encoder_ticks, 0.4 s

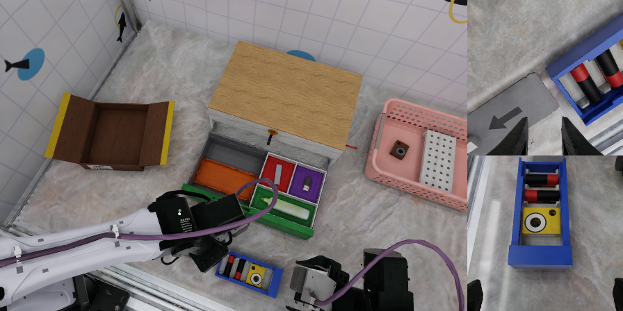R joints 20 72 34 -35 -43 -68, 178 -123 88, -2 71 -70, 100 5 2, 85. L joints -48 92 58 -49 9 -16, 185 69 69, -2 -19 -98, -53 -83 17, 22. Camera 144 0 753, 36 14 -92, 35 -94 0
2277,2871,2437,1651,1562,1280,85,1502,3100,2712,1494,2146,1871,22

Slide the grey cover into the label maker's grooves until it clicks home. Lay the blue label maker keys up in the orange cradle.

2382,2883,2401,1777,1601,1430,85,1647,3037,2622,1492,2314,2258,23
